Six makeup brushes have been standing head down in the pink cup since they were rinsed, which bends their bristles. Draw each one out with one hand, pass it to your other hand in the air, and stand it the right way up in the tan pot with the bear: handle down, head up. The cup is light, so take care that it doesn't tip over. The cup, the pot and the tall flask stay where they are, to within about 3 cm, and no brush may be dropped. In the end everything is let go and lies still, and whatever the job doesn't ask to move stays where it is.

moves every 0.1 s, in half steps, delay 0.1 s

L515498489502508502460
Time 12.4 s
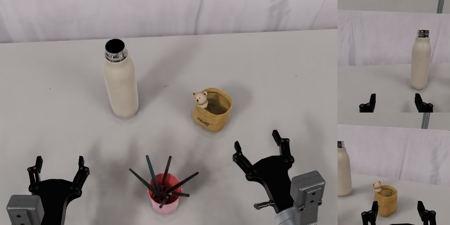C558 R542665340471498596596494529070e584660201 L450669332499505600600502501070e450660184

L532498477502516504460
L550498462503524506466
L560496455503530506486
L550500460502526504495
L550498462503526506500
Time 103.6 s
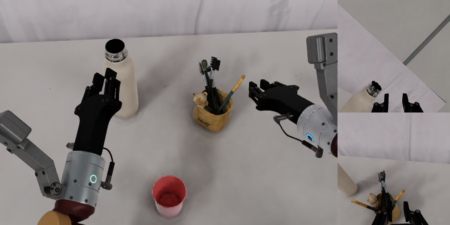C558 R543655364457545578590520538019e621628250 L474629352513488598573434482024e435657215

hold
hold
hold
hold
hold
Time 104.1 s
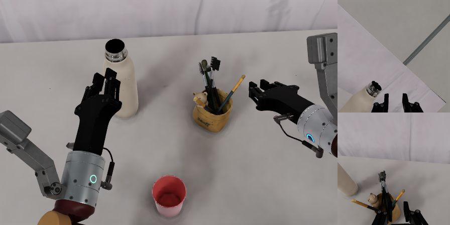C558 R543655364456545578590521538019e621628250 L474629352513488598573434482024e435657215

hold
hold
hold
hold
hold
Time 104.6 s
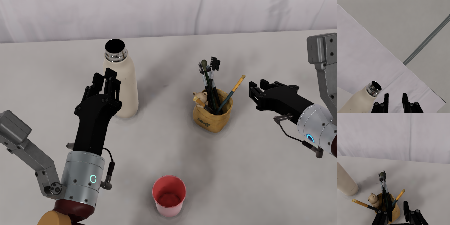C558 R543655364456545578590521538019e621628250 L474629352513488598573434482024e435657215

done
